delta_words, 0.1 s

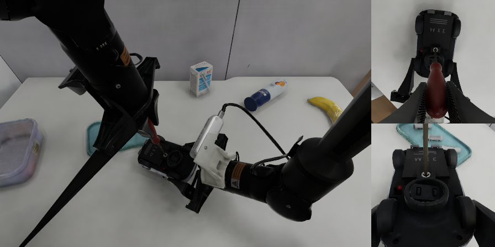R -4 396 230, -73 48 48, 42 -24 87, 80. L -64 264 227, 21 97 14, 31 -20 93, 19. Camera 465, 0 75 66, 100 -1 0

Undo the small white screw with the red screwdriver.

R right 1 down 1 cw 1 close 41 L left 5 up 23 near 4 tipaway 2 cw 6 tipleft 1 close 13
